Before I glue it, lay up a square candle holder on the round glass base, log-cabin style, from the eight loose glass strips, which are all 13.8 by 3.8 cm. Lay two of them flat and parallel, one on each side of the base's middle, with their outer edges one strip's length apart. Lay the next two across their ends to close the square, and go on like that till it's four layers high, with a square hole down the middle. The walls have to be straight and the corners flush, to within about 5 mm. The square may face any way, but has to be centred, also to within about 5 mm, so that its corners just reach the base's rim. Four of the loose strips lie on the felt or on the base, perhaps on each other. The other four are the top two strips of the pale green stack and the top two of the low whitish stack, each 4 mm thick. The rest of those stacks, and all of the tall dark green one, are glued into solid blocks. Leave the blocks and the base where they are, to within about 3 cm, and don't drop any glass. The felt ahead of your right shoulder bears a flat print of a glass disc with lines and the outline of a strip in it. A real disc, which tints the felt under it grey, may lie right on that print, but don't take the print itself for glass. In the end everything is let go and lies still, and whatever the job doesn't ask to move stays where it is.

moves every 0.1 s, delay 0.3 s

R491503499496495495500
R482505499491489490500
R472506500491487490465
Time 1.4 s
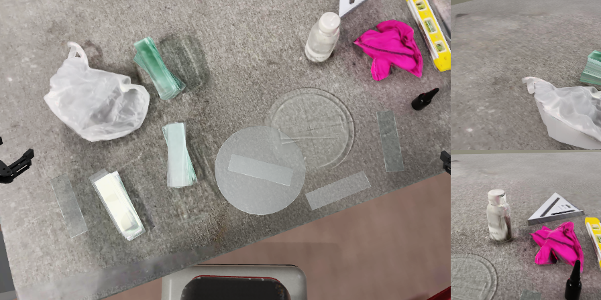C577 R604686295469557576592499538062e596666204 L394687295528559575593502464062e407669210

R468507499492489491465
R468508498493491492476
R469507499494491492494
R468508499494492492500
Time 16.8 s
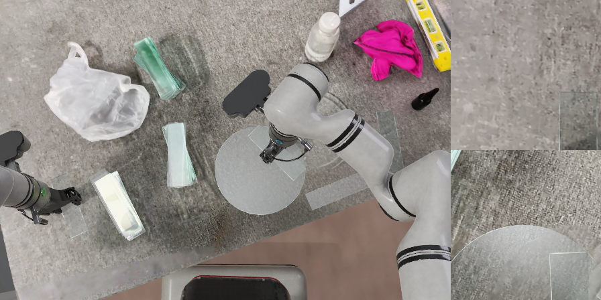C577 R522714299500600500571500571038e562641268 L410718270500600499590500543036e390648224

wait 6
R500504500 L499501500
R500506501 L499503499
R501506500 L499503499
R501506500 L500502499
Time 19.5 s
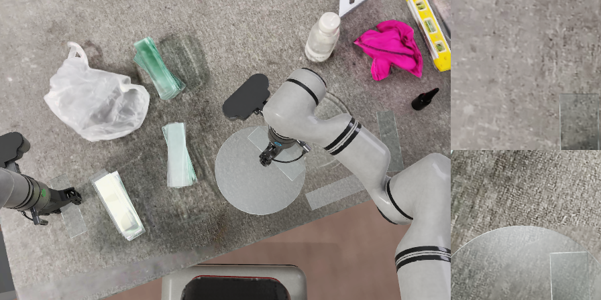C577 R522718299500600500570500571048e562643267 L409719270500600500590500543038e390648223

R504488498500508500500 L505479502500499500490
R506491497500516500500 L509474502500498500490
R509495495500518500505 L520475504501498500490
R511496495500517500505 L528479505500498500490e502485524
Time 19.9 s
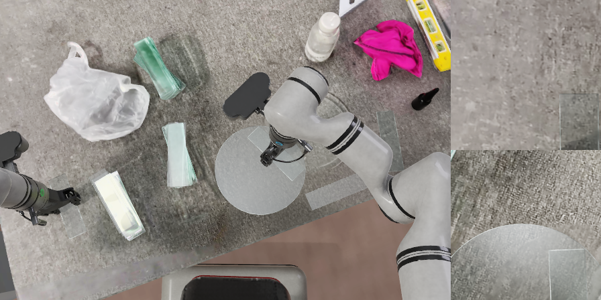C577 R522715299500600500572500569048e563643267 L410716269500600500590500544038e389647225

R509498496500512500500 L524487504e499484519
R510498495500512500500 L523489506501499501490
R512498493500515500500 L529491505
R511499495500511500500 L527493505501500499490
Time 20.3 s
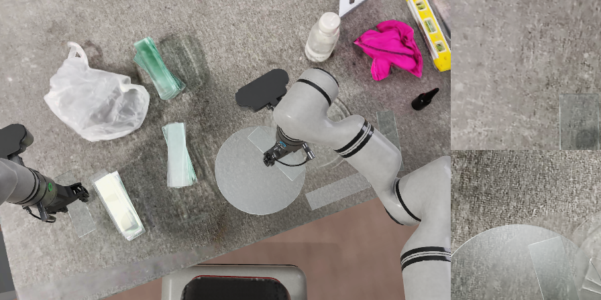C577 R525713297500600500586500551052e565644267 L418708270501600499588500548038e390644232

R511500494500511500500 L527496504500499499490e506489519
R513499493500516500500 L532496504500498500490e510486525
R512500494500512500500e513499497 L527494506
R511500495500511500500e514497498 L527496505501499500490
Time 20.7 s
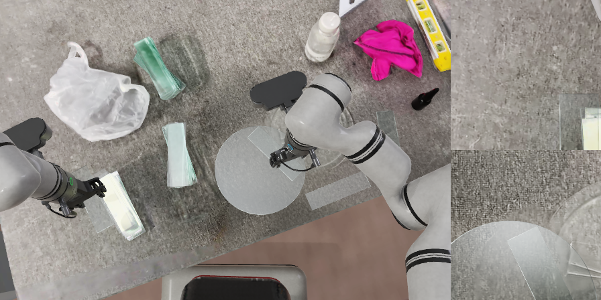C577 R529712295500600500594500535052e569646265 L428705272500600499586501551038e393642240

R513499493500515500500 L532498503
R511500494500512499500 L528498504501500500490e513491519
R511500494500511500500 L527498504501499500490e514488519
R512500493500515500500 L531496506501497500490
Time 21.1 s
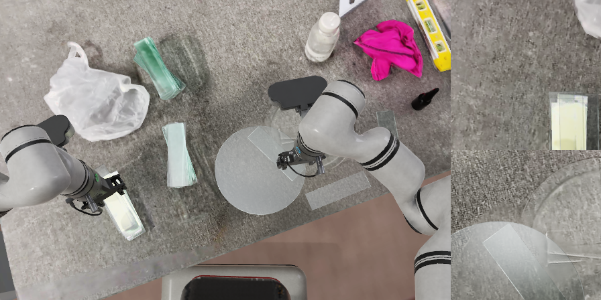C577 R533712292500600500599500515052e573647263 L439704273500600499584501554038e398639248

R512500494500512500500e514497497 L527497505
R511500494500511500500e515494497 L528498503500500499490
R513499494500515500500 L532498504500498500490
R511500494500512500500 L528498503e520491516
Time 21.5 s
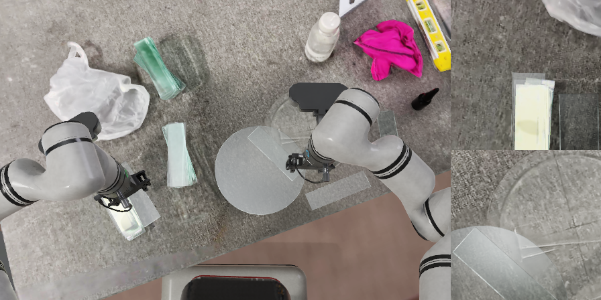C577 R538712289500600500600500497052e577648261 L451704275500600500583500556038e405637256

R511500494500511500500 L528498503500499500490e521490515
R513500493500515500500e514497494 L531497505500497500490
R511500494500512499500e514493496 L528497504
R511500495500511500500 L528498503500499500490
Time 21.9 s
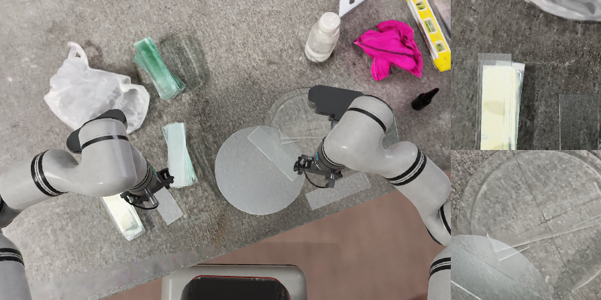C577 R542712287500600500598500479052e582648259 L461703276500600499581501558038e414636263

R511500494500515500500 L532498504500497500490
R510500494499512500500 L528498502
R508500495500511500500e511495496 L528499502500499500490
R509500495500515500500e513494495 L532499504500497500490
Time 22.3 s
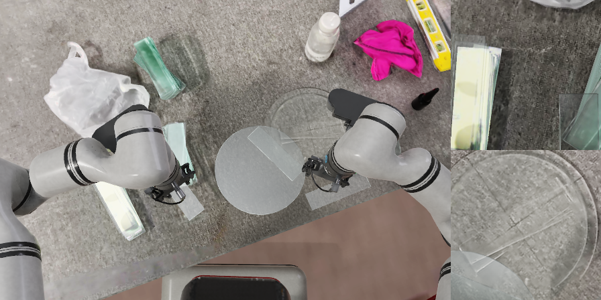C577 R546712285500600501592500460052e586647257 L473703278500600499579501561038e424634267

R509500496500511500500 L528499502
R508500496500512500500 L527501502501499500490
R508501495500515500500 L532504503500498501490
R507501496500511500500e508495497 L528502502
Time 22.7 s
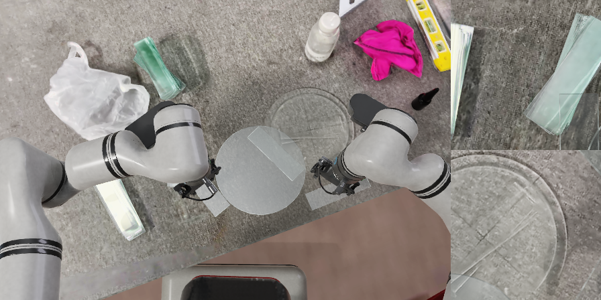C577 R549712282500600500583500444052e590646255 L484702279500600499577500564038e435633270

R506501497500511500500e509493497 L524506501500499499490
R506501498500513500500 L523509502501498500490
R505501497500512500500 L523509501500498500490
R504501497500511500500 L517510500
